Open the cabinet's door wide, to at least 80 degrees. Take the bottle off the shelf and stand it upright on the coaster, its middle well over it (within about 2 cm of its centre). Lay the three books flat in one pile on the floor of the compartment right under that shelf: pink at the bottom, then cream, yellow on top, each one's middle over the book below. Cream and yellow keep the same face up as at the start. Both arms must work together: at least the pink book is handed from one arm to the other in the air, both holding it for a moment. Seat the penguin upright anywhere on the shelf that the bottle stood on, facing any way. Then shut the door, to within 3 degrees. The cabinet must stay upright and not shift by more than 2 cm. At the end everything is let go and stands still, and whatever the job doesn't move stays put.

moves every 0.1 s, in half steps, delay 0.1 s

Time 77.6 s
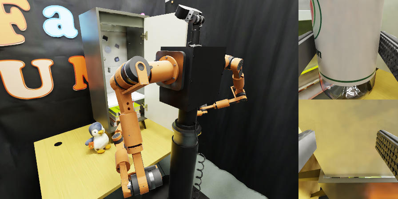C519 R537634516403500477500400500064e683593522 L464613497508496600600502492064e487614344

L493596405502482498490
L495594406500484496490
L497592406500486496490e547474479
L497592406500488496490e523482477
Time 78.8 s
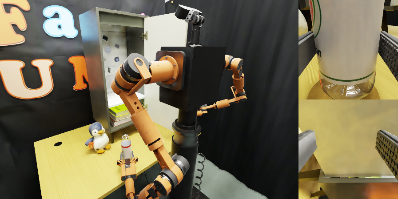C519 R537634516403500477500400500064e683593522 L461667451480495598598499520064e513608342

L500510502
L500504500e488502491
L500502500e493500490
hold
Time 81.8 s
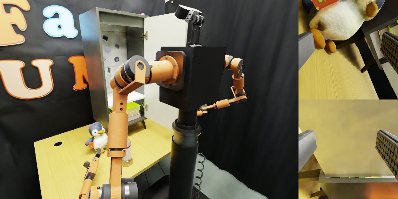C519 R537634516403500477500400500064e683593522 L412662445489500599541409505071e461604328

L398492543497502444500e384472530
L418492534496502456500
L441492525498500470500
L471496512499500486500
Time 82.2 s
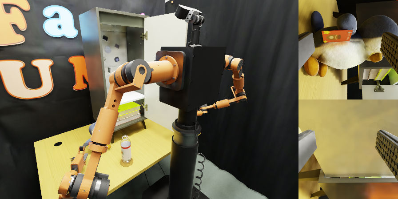C519 R537634516403500477500400500064e683593522 L393660453491506599504400506071e440599333

L494498504
hold
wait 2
L499502510
L501504522
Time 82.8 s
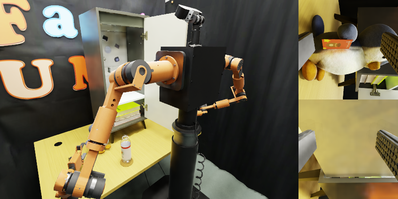C519 R537634516403500477500400500064e683593522 L390660454491507599500400507071e437599335

L500502536
L500502546
L497502548
L496502546
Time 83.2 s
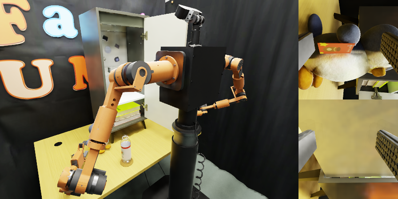C519 R537634516403500477500400500064e683593522 L390661461491507599500400507071e437601339

L496502536
L497502526
L499500514
L500498504
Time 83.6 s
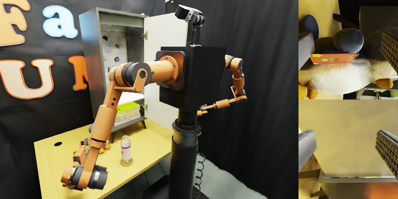C519 R537634516403500477500400500064e683593522 L390661468491507599500400507071e436602345

hold
hold
L500500500500500500460
L500500500500500500460
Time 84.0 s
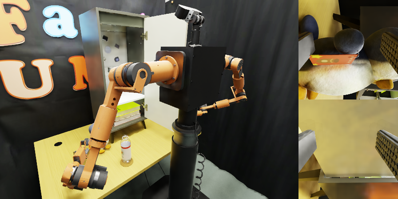C519 R537634516403500477500400500064e683593522 L390662468491507599500400507066e436602345

L500500500500500500460
L500502500500500500460
L500500500500500500472
L500500500500500500475
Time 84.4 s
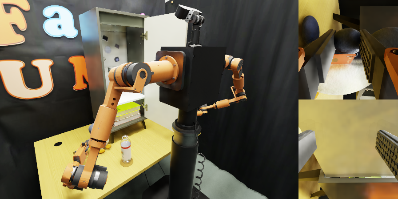C519 R537634516403500477500400500064e683593522 L390662468491507599500400507026e436602345

L500500500500500500475
L500500500500500500475
L500498498
L500496496
L495492482
L490490467
L501466450
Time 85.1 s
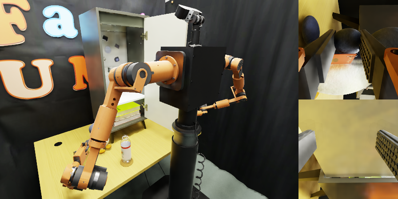C519 R537634516403500477500400500064e683593522 L390661467492507599500400507026e436601342

L517442439
L519452447
L516464461
L507484480
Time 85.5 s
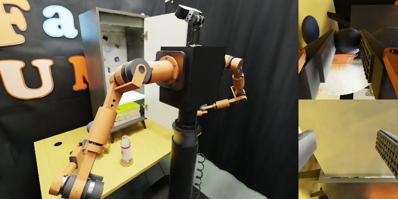C519 R537634516403500477500400500064e683593522 L393651456492507599500400507025e438595329

L500498494
hold
hold
hold
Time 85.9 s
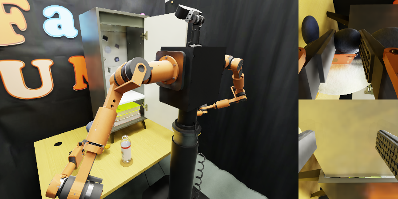C519 R537634516403500477500400500064e683593522 L393650454492508599500400508025e437592325

L503474486496510498490
L506450472494522498490
L518418463492536498490
L532390462490546495490
L550388493494540498490
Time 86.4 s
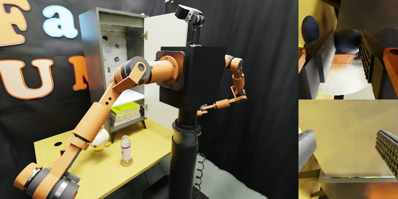C519 R537634516403500477500400500064e683593522 L396635448512511599499401511025e425578320

L565394526500530498490
L573408550506520498490
L573418566510514501490
L578422570510514501490
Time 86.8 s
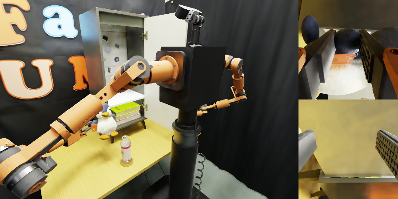C519 R537634516403500477500400500064e683593522 L410613455533510594500401510025e413561320

L584426571510516503490
L593432565506518504490
L597434561504518504490e466490538
L601438558504516500490
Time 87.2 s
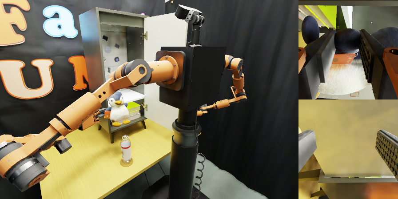C519 R537634516403500477500400500064e683593522 L430598470544505590502400505025e409563326

L603440558504514498490
L592440571508502496490
L579440586514494493490
L551442603517482491490
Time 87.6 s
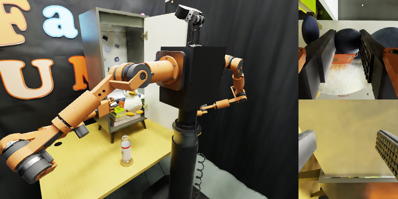C519 R537634516403500477500400500064e683593522 L451586485549501587501400500025e408571336

L526440618519472491490
L497450622513464491490
L477458623508458492490
L457470622500454494490
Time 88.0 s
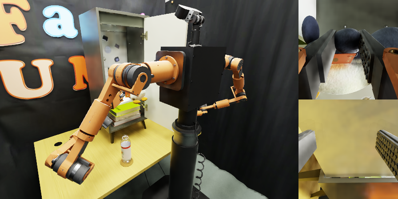C519 R537634516403500477500400500064e683593522 L454576510527489596496401490025e424597355

L445478619494452494490
L434488609486448497490
L424496600478444499490
L436506573478454501490
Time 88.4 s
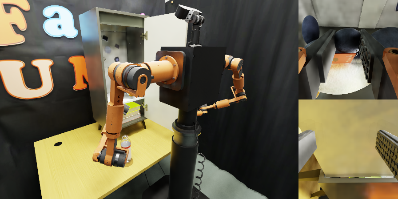C519 R537634516403500477500400500064e683593522 L440574535488498599498400497025e450613383

L449512547482464501490
L475520523490482501490e546498545
L498522506
L500518500
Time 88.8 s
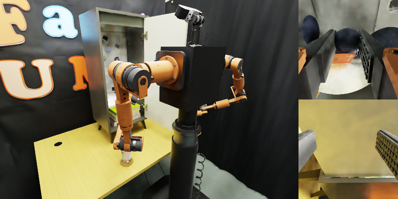C519 R537634516403500477500400500064e683593522 L433576544468507594498400507025e465614402

L500512500
L500506500
Le488498495
Le486498497
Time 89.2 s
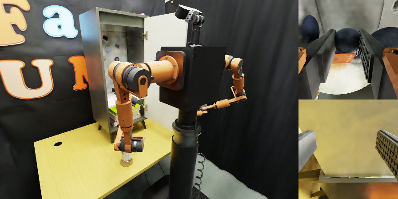C519 R537634516403500477500400500064e683593522 L432578544468507594497400507025e465615400

hold
hold
L500500500500500500540
L500500500500500500540
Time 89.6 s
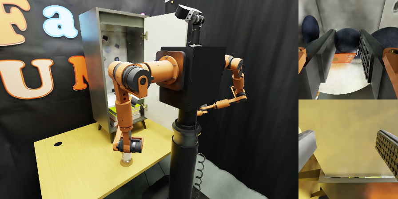C519 R537634516403500477500400500064e683593522 L432579544468507594497400507027e464615400

L498500500500500500538
L500500500500500500519
L500500500500500500506
hold
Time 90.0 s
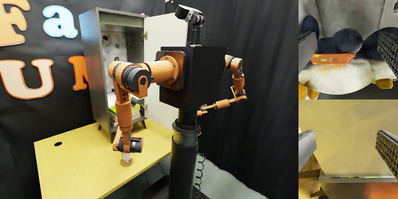C519 R537634516403500477500400500064e683593522 L432579544468507594497400507066e464615400

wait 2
L502500492
L505498486
L512496465
L519494445
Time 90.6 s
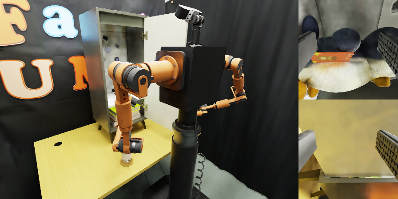C519 R537634516403500477500400500064e683593522 L433578541468507594497400506066e464615398

L517498451
L512498461
L507500478e493502482
L502502496e490500493
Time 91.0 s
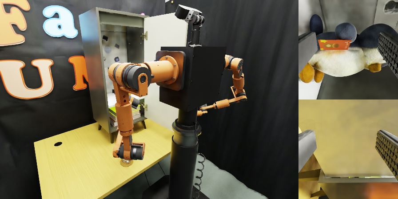C519 R537634516403500477500400500064e683593522 L436577532468507594497400506066e466617391

hold
hold
hold
R491500489 L506496498508506502500
R479500479 L514494497518510503500
